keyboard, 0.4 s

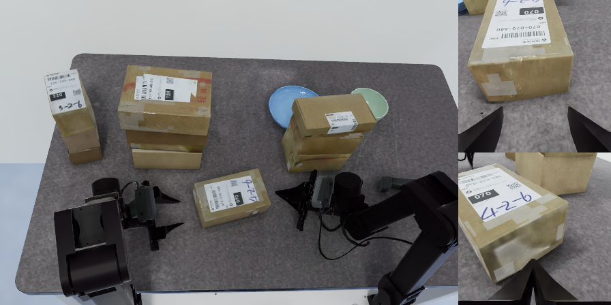R 233 856 431, -88 33 34, 33 -8 94, 0. L -37 859 362, 84 46 30, 24 19 -95, 55. Camera 911, 9 84 54, 99 -11 0

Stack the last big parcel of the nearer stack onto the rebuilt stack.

R> a10 f9 w11 e1 L> d15 f8 w10 i1 q1 l1 x1
